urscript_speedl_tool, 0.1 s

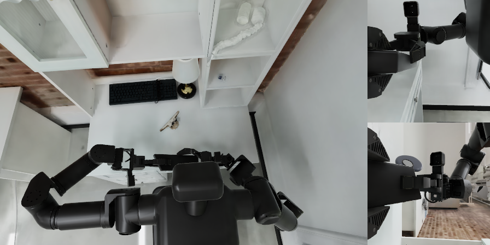R -49 1047 193, -100 4 -7, -7 0 100, 76. L -99 1038 187, 92 38 7, -38 93 -2, 33. Camera 1199, -2 93 36, 100 2 0

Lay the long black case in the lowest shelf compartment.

speedl(in_tool([0.000, 0.000, 0.000, 0.00, 0.00, 0.00]), a=5) # right
rq_move(118) # right
speedl(in_tool([0.000, 0.000, 0.000, 0.00, 0.00, 0.00]), a=5) # left
rq_move(197) # left
